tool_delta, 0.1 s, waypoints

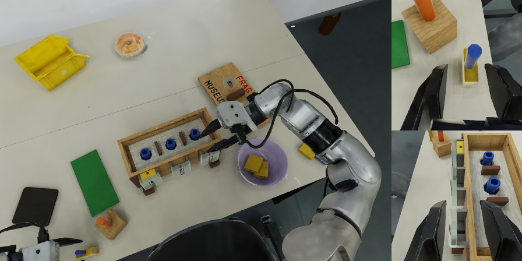R 28 523 213, -80 50 -34, -39 0 92, 34. L -266 637 -7, 70 69 18, 24 1 -97, 37. Camera 688, 0 91 42, 100 0 0

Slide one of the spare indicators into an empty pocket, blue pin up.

R500499500500501500501 L496505514498501499499
